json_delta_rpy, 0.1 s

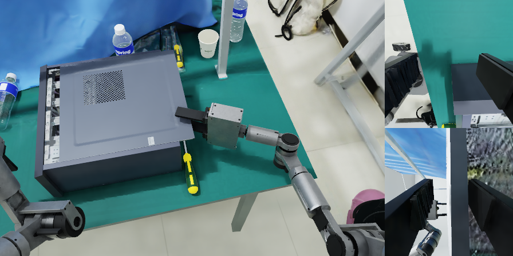R 494 18 154, 35 93 -3, -1 -3 -100, 42. L 338 456 157, 1 0 -100, 100 7 1, 72. Camera -12 31 916, 53 -4 -85, -9 -100 0

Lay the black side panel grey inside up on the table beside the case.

{"right": {"position": {"x": -0.2, "y": 0.7, "z": 0.5}, "grip": 0.00}}
